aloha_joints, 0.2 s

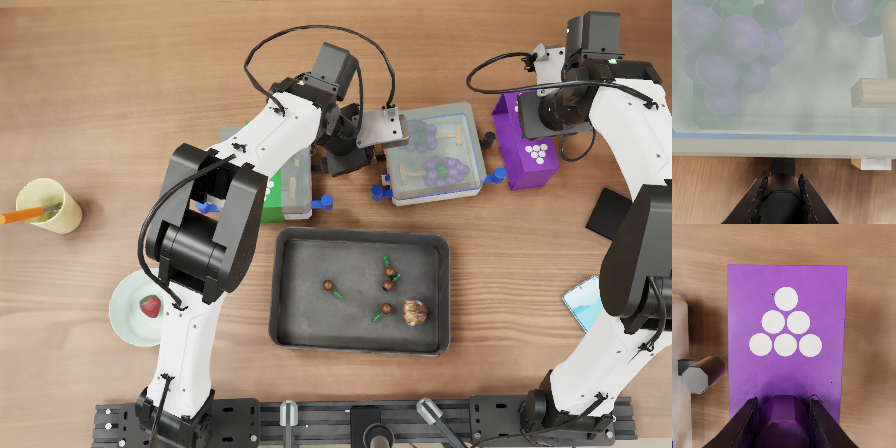R joints -5 113 85 -44 -4 -11, 443 -276 97, 30 4 -95, 12 -99 -1, 22. L joints -26 132 96 -37 25 55, 419 -20 34, 5 -50 -86, -99 -12 1, 18. Camera 28 34 902, 30 0 -95, -2 -100 -1
[-0.449, 2.306, 1.670, -0.649, 0.445, 0.959, 0.19, -0.086, 1.979, 1.489, -0.771, -0.069, -0.200, 0.23]

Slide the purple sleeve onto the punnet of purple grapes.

[-0.473, 2.357, 1.749, -0.690, 0.400, 0.927, 0.04, -0.090, 1.969, 1.493, -0.785, -0.073, -0.196, 0.11]
